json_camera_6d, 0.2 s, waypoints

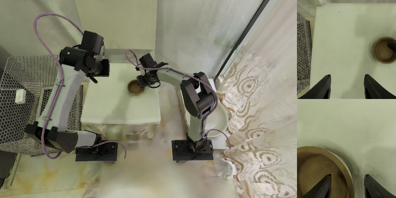R -38 -91 968, -38 17 91, 85 -32 41, 37. L -209 -126 740, -2 -3 100, 100 -1 2, 38. Camera 1232, 2 -46 -89
{"right": {"position": [-0.038, -0.091, 0.968], "rotation": [-0.358, -0.933, 0.021, 0.853, -0.318, 0.414], "gripper": 0.037}, "left": {"position": [-0.209, -0.126, 0.740], "rotation": [-0.010, -0.999, -0.031, 1.000, -0.010, 0.020], "gripper": 0.038}}

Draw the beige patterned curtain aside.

{"right": {"position": [-0.036, -0.090, 0.966], "rotation": [-0.359, -0.933, 0.029, 0.856, -0.316, 0.409], "gripper": 0.038}, "left": {"position": [-0.209, -0.126, 0.740], "rotation": [-0.010, -0.999, -0.031, 1.000, -0.011, 0.020], "gripper": 0.038}}
